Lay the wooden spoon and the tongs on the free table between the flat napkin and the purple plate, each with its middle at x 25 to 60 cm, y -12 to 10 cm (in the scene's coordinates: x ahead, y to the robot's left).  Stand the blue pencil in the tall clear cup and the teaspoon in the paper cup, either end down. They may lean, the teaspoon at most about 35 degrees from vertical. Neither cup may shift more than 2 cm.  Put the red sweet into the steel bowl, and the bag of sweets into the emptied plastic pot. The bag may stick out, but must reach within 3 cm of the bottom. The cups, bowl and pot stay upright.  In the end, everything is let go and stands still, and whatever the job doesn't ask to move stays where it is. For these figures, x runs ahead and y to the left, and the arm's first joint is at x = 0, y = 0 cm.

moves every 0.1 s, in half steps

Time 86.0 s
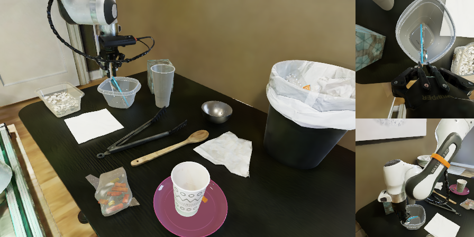C534 R429602478498600498422497437024e427469382

R510508502505498495500
R510504502505498495500
R506504499
R503502496
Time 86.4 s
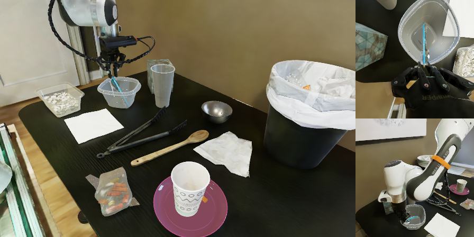C534 R430603479500600500423500436024e427470382

R501500494
R499498494
R501498494
R501498494
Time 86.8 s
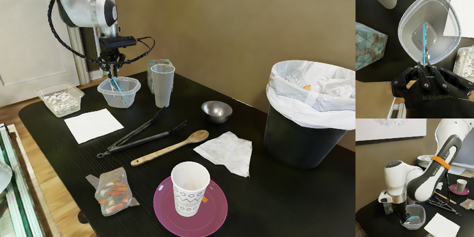C534 R430603479500600501423500436024e427470382

R501498492
R501498494
R501498494
R501498494
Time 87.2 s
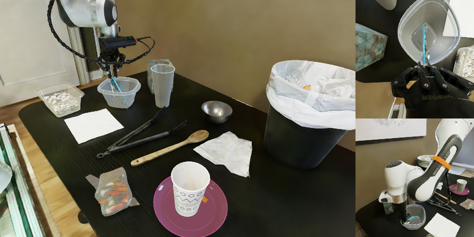C534 R430603478500600500423500437024e427469382

R501498496
hold
hold
hold
hold
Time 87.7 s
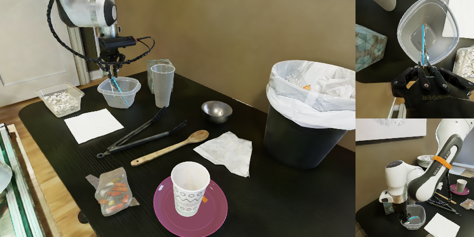C534 R430603478500600500423500437024e427469382

R500498502500500500476
R500498502500500500476
R500498502500500500479
R500500502500500500490
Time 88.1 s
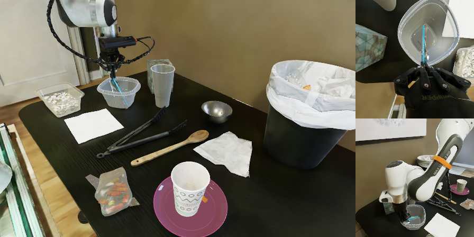C534 R430603478500600500423500437007e427469382

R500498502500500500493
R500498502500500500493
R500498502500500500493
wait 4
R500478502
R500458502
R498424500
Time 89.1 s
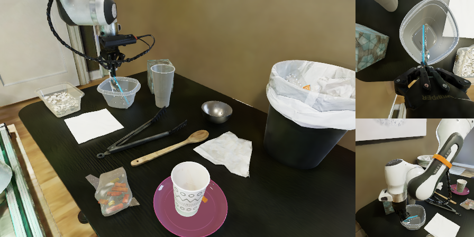C534 R431601479501600501423502436007e426467381

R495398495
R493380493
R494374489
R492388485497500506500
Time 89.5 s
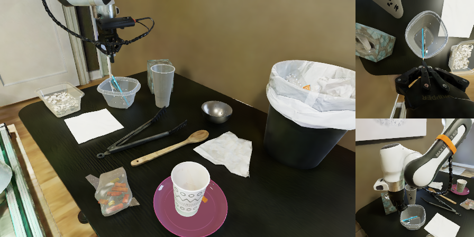C534 R431584480503600501422503438000e424460376

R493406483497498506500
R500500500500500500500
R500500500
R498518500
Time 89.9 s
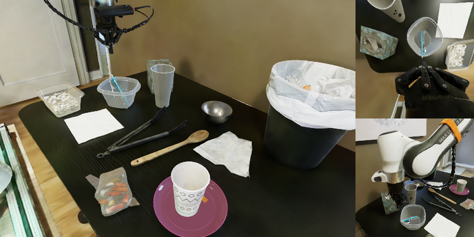C534 R431576480504600501421504438000e422456373

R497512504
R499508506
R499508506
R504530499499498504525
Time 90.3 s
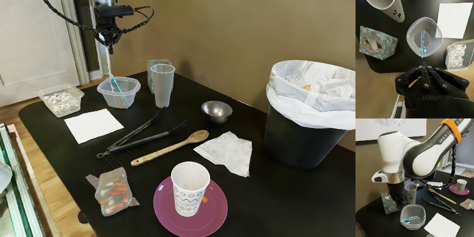C534 R431576480504600501421504438002e422457373

R509550491499496504525
R513574484499494506522
R517588481501492508512
R515596484501492508500
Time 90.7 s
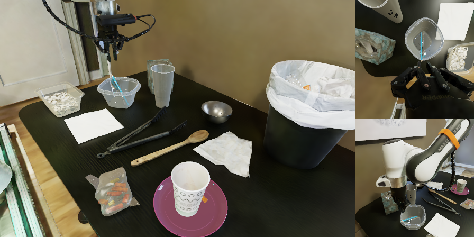C534 R433585476502600500421502438025e424459374

R514596488501492508500
R509592495501492506500
R504582503501492506500
R501570506503494505500
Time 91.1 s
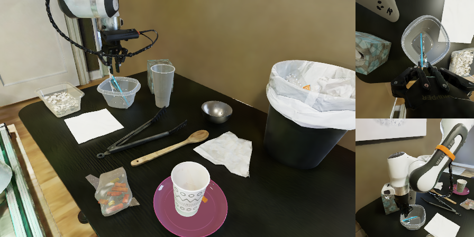C534 R434597474500600499422500438025e427464377

R500548510504494503500
R502540512504494503500
R500534512502494502500
R500534512
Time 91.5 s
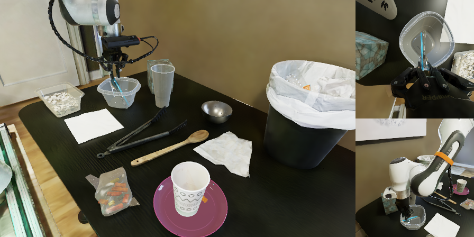C534 R434602473500600499422499437025e429466379

R502534514
R501530516
R502528514
R502528512
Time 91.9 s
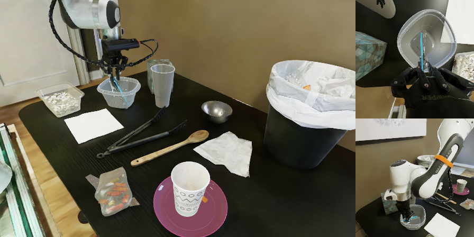C534 R434604473499600499423499437025e429467380

R502528511
R500526510
R500520512
R500516512
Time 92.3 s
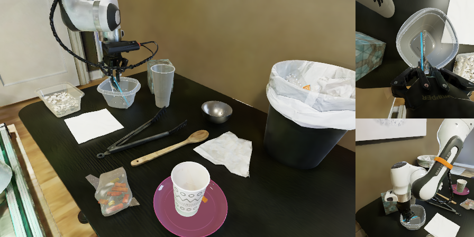C534 R434606473499600499423499436025e429468380

R502514512
R502512512
R502512512
R502512512
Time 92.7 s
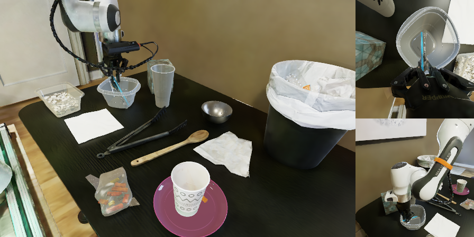C534 R434607473499600500423499436025e429469380

R500510510
R501506508
R501502506
R499500504
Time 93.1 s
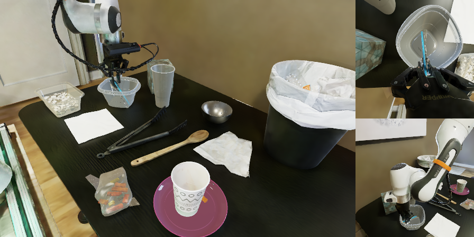C534 R434608474499600500424499435025e430470381

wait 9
R501492492
R502486486
R502486486
R502486486
R502486486
R502488486
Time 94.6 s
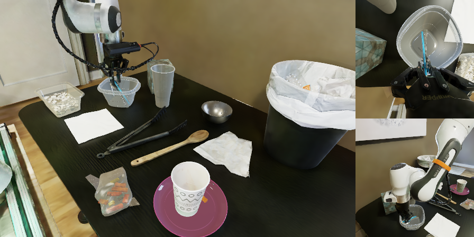C534 R434608475499600500424500435025e430470381

R501488484
R498492486
R496494489
R495498493
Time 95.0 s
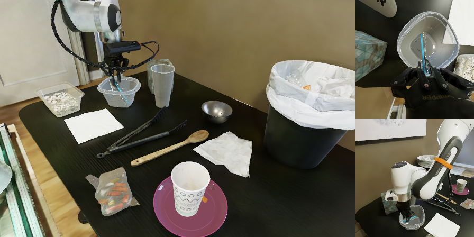C534 R435606473500600500424500435025e429468380

R494500499
R496502501
R497502504
R499502504
R499502504
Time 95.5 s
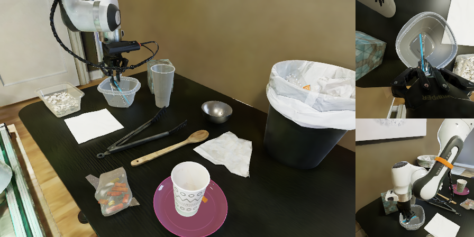C534 R434606472499600500424499435025e429468380

R499502504
R499502504
R499502504
R499502504
R499502504
R501502504
R497504508502494500500
R492504511502488500500
R490506513502484500500
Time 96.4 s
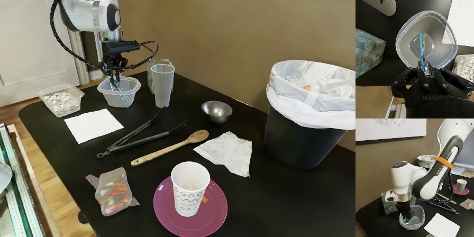C534 R434606473499600500426499433025e429468380

R492506513500488500500
R496508510500494498500
R501508508
R503508509
